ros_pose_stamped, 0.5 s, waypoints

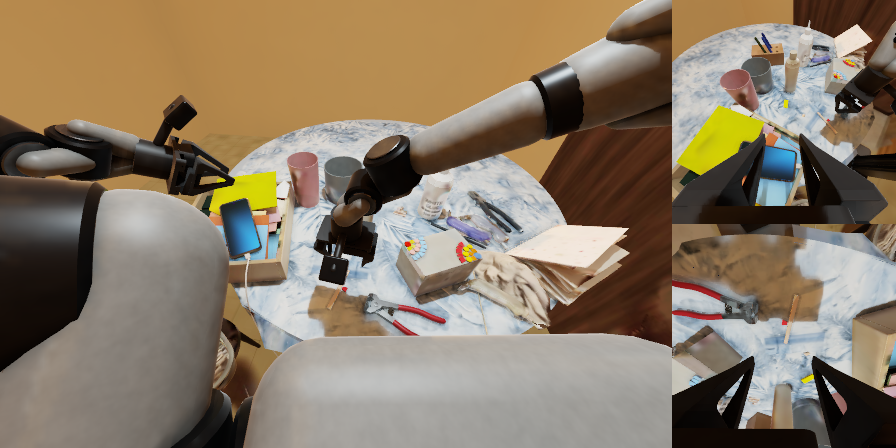R 352 45 137, 2 -1 -100, 26 96 0, 70. L 445 282 291, 43 -69 -58, -85 -53 0, 42. Base. Camera 66 61 540, 69 1 -72, -1 -100 -2
right_pose: {position: {x: 0.3519, y: 0.0446, z: 0.1372}, orientation: {x: 0.133, y: 0.991, z: -0.002, w: 0.011}}
right_gripper: {position: 0.0702}
left_pose: {position: {x: 0.4446, y: 0.2821, z: 0.2905}, orientation: {x: 0.776, y: -0.432, z: 0.403, w: 0.222}}
left_gripper: {position: 0.0415}
base: {forward: 0.0000, left: 0.0000, turn_left: 0.000}

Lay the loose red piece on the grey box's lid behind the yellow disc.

right_pose: {position: {x: 0.3576, y: 0.0428, z: 0.0953}, orientation: {x: -0.165, y: 0.986, z: -0.008, w: 0.012}}
right_gripper: {position: 0.0443}
left_pose: {position: {x: 0.4446, y: 0.2822, z: 0.2907}, orientation: {x: 0.776, y: -0.432, z: 0.403, w: 0.221}}
base: {forward: -0.0003, left: -0.0002, turn_left: 0.000}
